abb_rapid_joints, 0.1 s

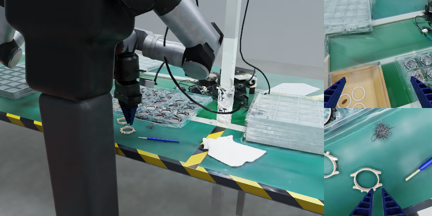R joints -43 -30 77 -128 -34 101 32, 145 -60 45, 10 -4 -99, -40 -92 0, 15. L joints -3 30 23 -125 47 74 101, 441 325 226, 78 -20 -60, -25 -97 0, 103. Camera -707 -632 524, 82 43 -39, 47 -88 0
T_ROB_R: MoveAbsJ [-42.7,-30.2,76.6,-128.2,-34.1,101.4,31.7], vmax, fine, tool0;
T_ROB_R: g_MoveTo 14.8;
T_ROB_L: MoveAbsJ [-3.3,29.5,23.1,-124.7,46.7,73.9,101.1], vmax, fine, tool0;
T_ROB_L: g_MoveTo 103.4;

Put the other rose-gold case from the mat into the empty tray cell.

T_ROB_R: MoveAbsJ [-43.0,-30.1,76.7,-127.8,-34.2,101.3,31.6], vmax, fine, tool0;
T_ROB_R: g_MoveTo 15.4;
